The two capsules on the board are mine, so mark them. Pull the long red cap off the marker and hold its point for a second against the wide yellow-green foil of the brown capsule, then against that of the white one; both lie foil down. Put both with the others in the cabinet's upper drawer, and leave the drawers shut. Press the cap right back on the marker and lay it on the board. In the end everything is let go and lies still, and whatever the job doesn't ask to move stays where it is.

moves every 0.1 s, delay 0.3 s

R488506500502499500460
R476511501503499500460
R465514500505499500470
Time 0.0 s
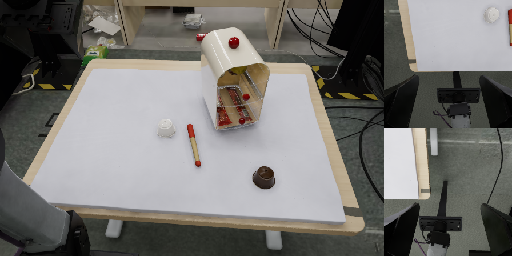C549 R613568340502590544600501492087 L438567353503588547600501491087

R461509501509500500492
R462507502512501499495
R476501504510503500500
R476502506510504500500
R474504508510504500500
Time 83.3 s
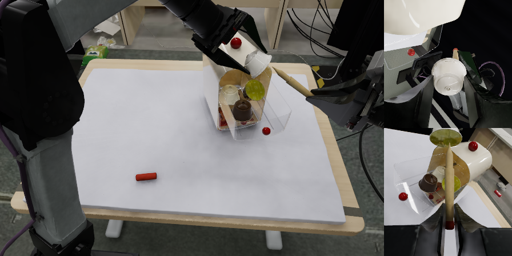C549 R552588346419500558553460575011 L527577358570571506563434540042

hold
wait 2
R497499500
R494497501
R495498501
R495497502
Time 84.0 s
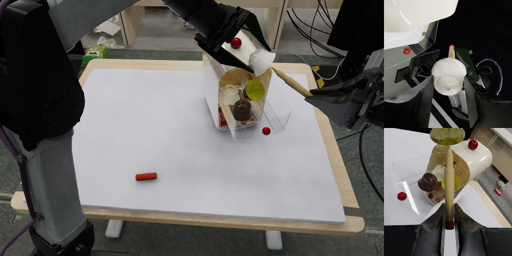C549 R551588347419500558553460575011 L528576358571570506562433540042

R495498502
R495498502
R495496503
R493492503
R494492502
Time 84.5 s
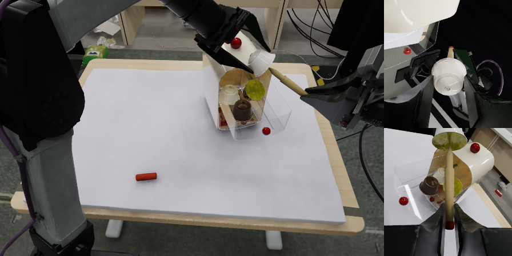C549 R549588347419501558553460575011 L528576358571570506562433540042

R495490501 L500498499
R497490500504499501490 L501498498
R497489500504499501490 L501498498
R497489500504499501490 L501498498
R497489500504499502490 L501498498
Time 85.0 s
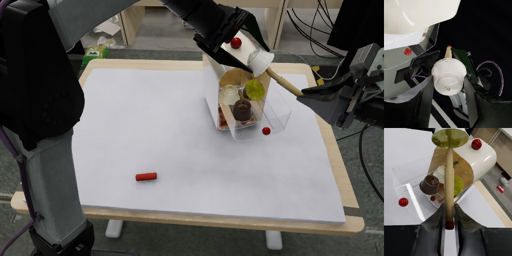C549 R548588348420503559554462575011 L527576358571570506562433540042

R497489500504498502490 L501498498
R497490500504498502490 L501498498
R497490500504499502490 L501499498
R498490500504499502490
R498490500504499502490
R499491500503499501490
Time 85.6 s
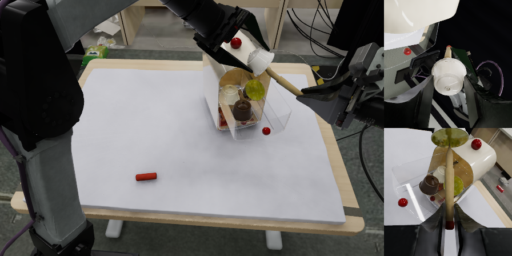C549 R548588348420503560554461575011 L527576358571570507562432540042

R499492499503499501490 L501502499
R499493499 L501503499
R499493499 L501503499
R499494499 L501503499
R499494499 L501503499
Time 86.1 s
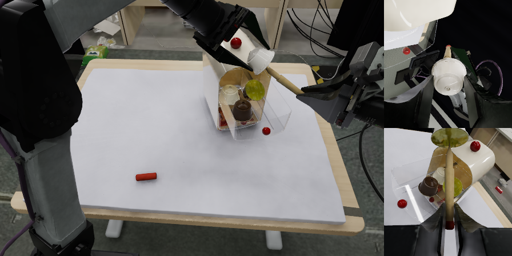C549 R548588348420502560554461574011 L527575358572569507562432539042

R499494499 L501503499
R499494499 L501503499
R499494499 L501503499
R499494499 L501503499
R507499497 L501503499
R515504494 L501503499
R528509490 L502505499500500504490
R538516485 L502508499502500508490
R533523484496500499490 L500509501502499509490
R533532482491499499490 L495512508505496513490
R537542481485500499490 L491516514508494517490
R539551483480501499490 L492516515510494517490
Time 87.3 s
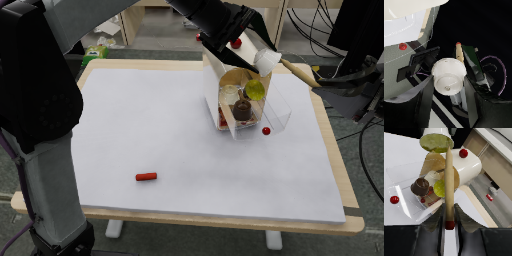C549 R557580347419492559554451568011 L531574353572569504564432536042

R539552482478501501490 L493517514512495520490
R535551482477500502490 L491518515513495522490
R528551484476500504490 L490516517512494519490
R522548484477499505490 L488517517513494521490
R519546485477500507490 L488518517514494523490
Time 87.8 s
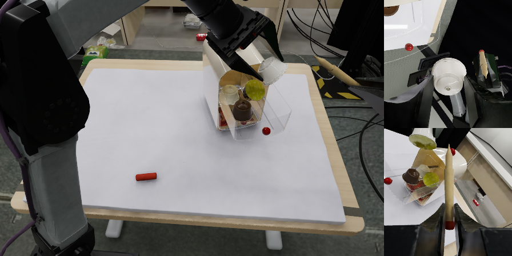C549 R571579342419492557551443565011 L533577351561579510573439531042

R516545489476502508490 L488515518512494520490
R509545492476502509490 L488516518513494522490
R505544495475503510490 L486517518514493524490
R506543498475505511490 L487517518516493526490
R507543499475506511490 L487517516516494526490
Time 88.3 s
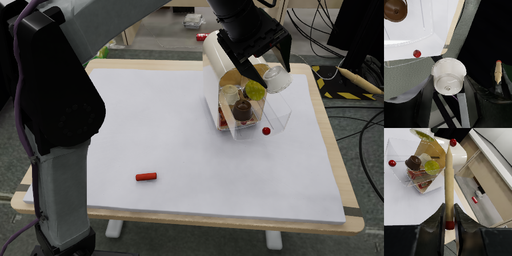C549 R576580338416496554545440566011 L534580349546586520583450525042

R508543500475506511490 L484514519514493523490
R507539500476506511490 L482513521514492522490
R504531500479505510490 L481512521514492522490
R502524500482504508490 L482511520513493519490
R502519501485503507490 L483509519512493518490
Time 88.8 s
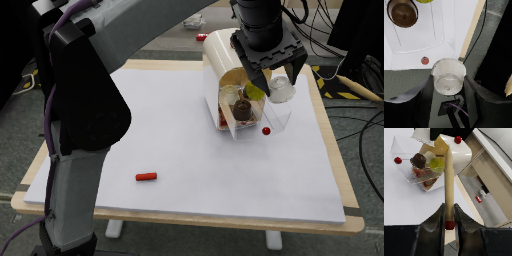C549 R577585337417497555548446569011 L536585348526591533593467518042

R501514500489502505490 L482508520511493517490
R501511499491501504490 L483505521510493514490
R500509499493500503490 L483505520508493511490
R499506499495499502490 L482504519506493509490
R499504499497499501490 L483503519506493507490
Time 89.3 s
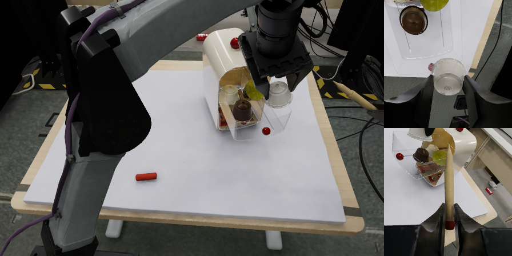C549 R578589338419498558553455572011 L537587348515590541596477515042

R499502499 L485502519505493506490
L486502519505493506490
L488502517505494506490
R499498499 L489502513504496505490
R499498499 L491501510503497503490
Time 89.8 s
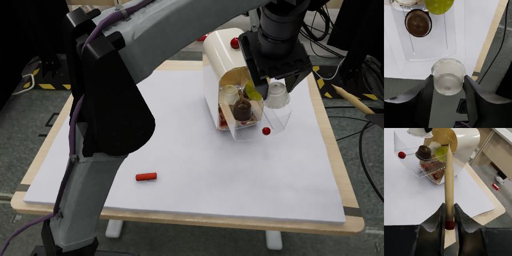C549 R578591337419500558554461575011 L535587349511589543597480516042

R499498499 L494500506502498502490
R499498499 L497500503
R499498499
R499498499
R499498500
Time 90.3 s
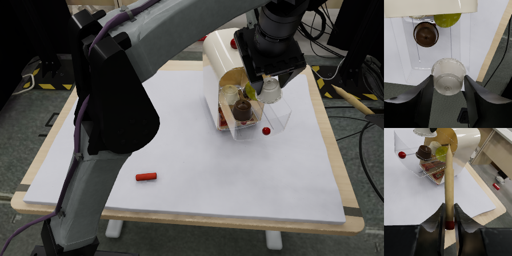C549 R578591337419500558554461575011 L533588353506588547597483519042

R500498500
R500498500
R500498500
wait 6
L502510499498500502490
L503521499496501504490
L503532499494501507490
L503538499493501508490
L501531498494501507490
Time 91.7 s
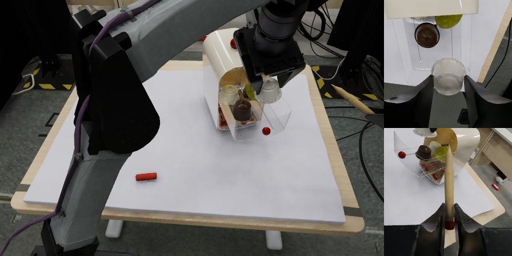C549 R578591337419500558554460574011 L533589353505588546597484519042

L500528497495500506490
L500524497496500505490
L501524497496501505490
L501523498496500504490
L501521498496500504490
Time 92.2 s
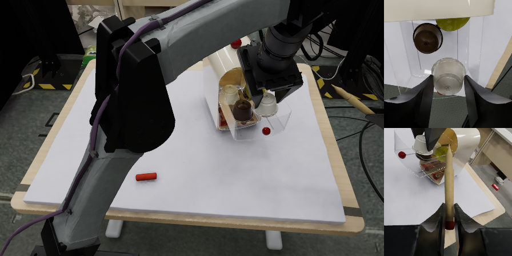C549 R578591337419500558554460574011 L534600353497591541598494520042

L501518498497500503490
L502516499497500503490
L502515499497500502490
L502515499497500502490
L502512498498500502490
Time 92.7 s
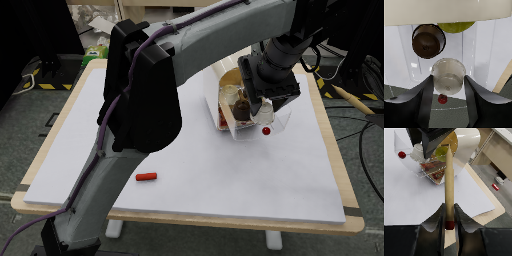C549 R578591337419500558554460574011 L534605353493592539598499520042

L502509498
L502507498
L502506499
L502505499
L502505498
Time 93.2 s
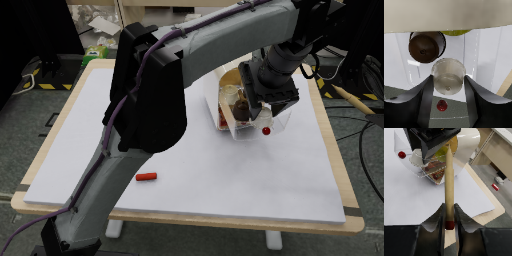C549 R578591337419500558554460574011 L534608353491592537598501520042

L502504498
L501503499
L501503499
L501502499
L501502499
L500502500
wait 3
L500501499499501500514
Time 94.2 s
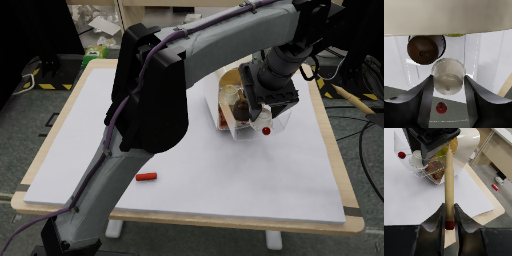C549 R578591337419500558554460574011 L534609353490592537598502521042

L500501499499501500508
L500500499499501500505
hold
hold
hold
hold
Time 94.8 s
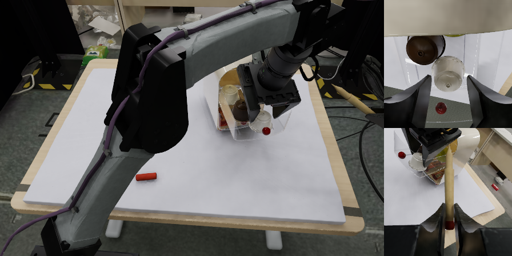C549 R578591337419500558554460574011 L534609353491593536598502521050

L499488499502500498500
L498477499503500495500
L497463498506500492500
L495448497508500489500
L497437486513500488495
L499433477517499488495
L502455468519498494500
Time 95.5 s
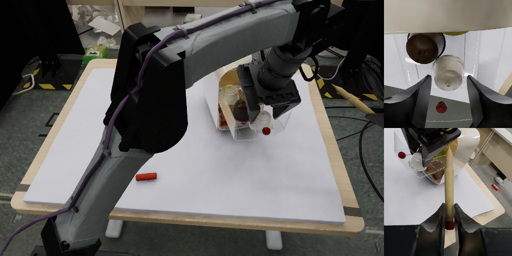C549 R578591337419500558554460574011 L533606352493592538598499520049

L507478465520496500500
L507496470520494504500
L504505480522491506500
L501507488526489507500
L497507500527489507500
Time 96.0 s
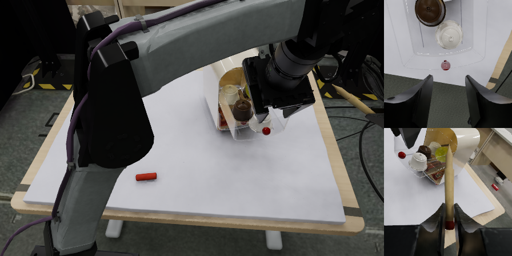C549 R578591337419500558554460574011 L535599335495586551599496516046

L495511510526490509500
L490513521522491509500
L488512526519493507500
L486506531515495504500
L489501536512496501500
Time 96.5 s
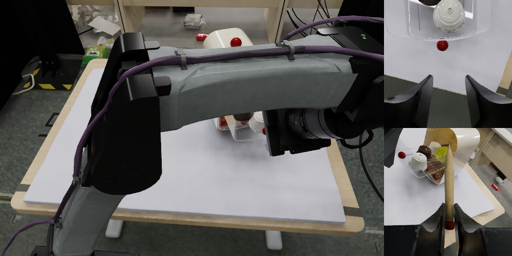C549 R578591337419500558554460574011 L537606331485573567598501521046

L490494542510497499500
L489489543508499499500
L489487542507500500500
L489483541507501499500
L489481541507501499500
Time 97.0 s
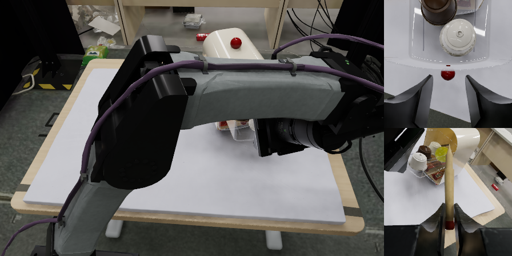C549 R578591337419500558554460574011 L533613341478568570596503527046

L488480541507501499500
L491478531507501498500
L491478527507501498500
L492478524506501498500
L492476524506500498500
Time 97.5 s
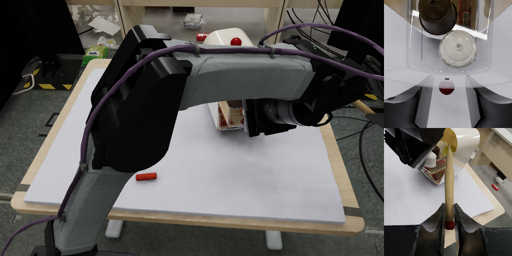C549 R578591337419500558554460574011 L530614354478567571596504527046

L492475522506499497500
L493476520506499497500
L494476518506500497500
L495476518506500497500
L495476518506499497500
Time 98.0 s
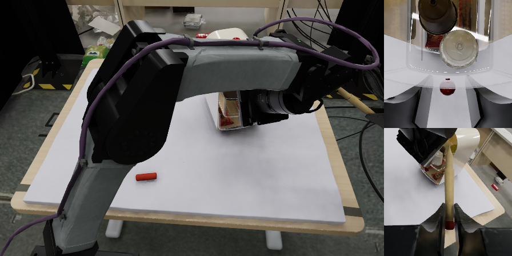C549 R578591337419500558554460574011 L528615360477566571597505526046

L494476518506499497500
L495477517506499497500
L496477514506499497500
L497477511506499497500
L498477510505499497500
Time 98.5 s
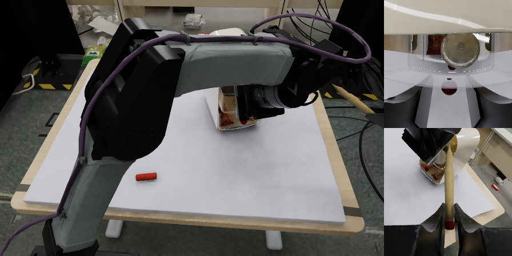C549 R578591337419500558554460574011 L527614363478566571597506525046

L498477509505499496500
L498477509506499496500
L498478509506499496500
L499479507505499496500
L499483505504499497500
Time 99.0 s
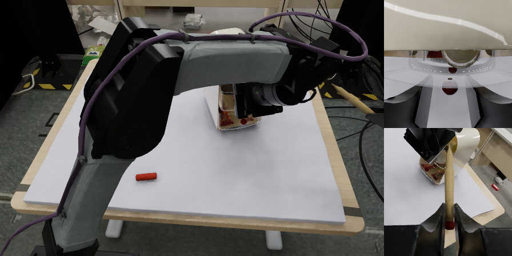C549 R578591337419500558554460574011 L527613365478566572597505525046

L500490503503499499500
L500496502
L500499502
hold
hold
